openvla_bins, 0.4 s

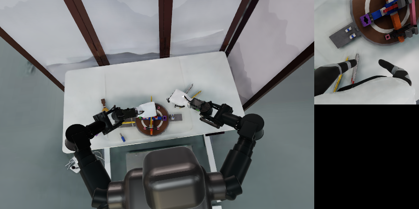R 92 -4 1168, -17 36 92, -89 -46 2, 36, tips -31 127 185, -37 178 193, -34 130 137, -57 133 135, -75 133 133. L -33 58 1162, 6 32 94, 100 -5 -5, 5, tips 45 135 178, 51 158 186, 48 129 136, 70 130 131, 89 132 128. Camera 1244, -2 -36 -93

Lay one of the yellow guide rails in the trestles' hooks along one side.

128 128 128 128 128 128 111 128 128 128 128 128 128 128 128 128 128 128 128 128 128 128 138 134 137 126 127 131 0 128 128 128 128 128 128 128 128 128 128 128 128 128 128 128
